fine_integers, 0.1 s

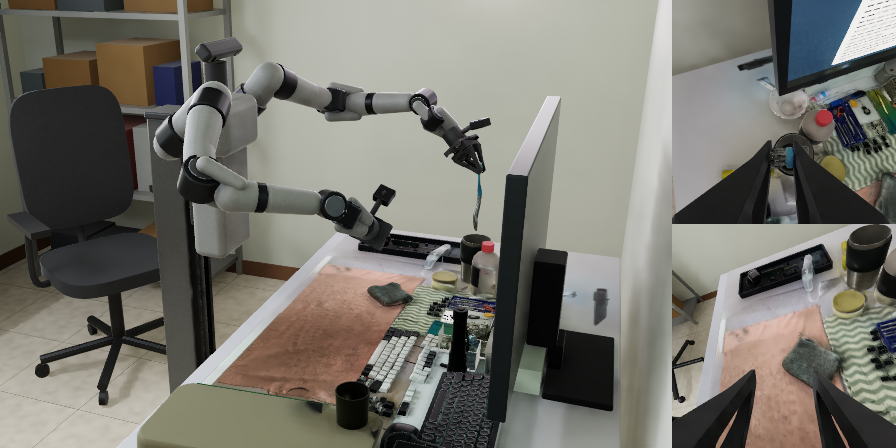R 425 -20 213, -3 86 -50, 95 -13 -28, 44. L 615 311 313, 70 -26 -67, -34 -94 0, 17. Camera 936 -1643 863, -33 88 -34, 93 35 0
42541,-1967,21338,-17507,-13055,-7092,4442,61501,31064,31340,27037,-4737,12013,1652

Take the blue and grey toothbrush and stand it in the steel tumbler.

42544,-1980,21325,-17519,-13045,-7084,4532,61515,31232,31193,27059,-4668,12003,0
